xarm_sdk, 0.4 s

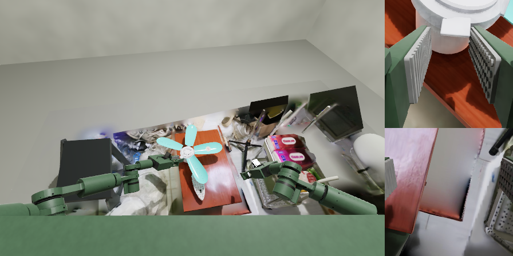R 477 -302 160, 36 11 -93, 41 -91 5, 77. L 594 75 82, 47 -57 -68, -61 -76 22, 30. Base. Camera 114 2 1005, 62 -1 -79, 0 -100 0
right.set_servo_cartesian([477.3, -302.3, 159.7, 176.9, -21.7, 25.5])
right.set_gripper_position(771)
left.set_servo_cartesian([594.0, 75.2, 82.4, 162.2, -44.8, -26.1])
left.set_gripper_position(302)
base.move(0.0, 0.0, 0.0)

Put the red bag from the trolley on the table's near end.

right.set_servo_cartesian([475.8, -408.3, 158.3, 179.0, -17.0, 14.0])
right.set_gripper_position(769)
left.set_servo_cartesian([591.4, 97.2, 97.3, 161.6, -44.9, -22.9])
left.set_gripper_position(319)
base.move(0.0, 0.0, -0.1)
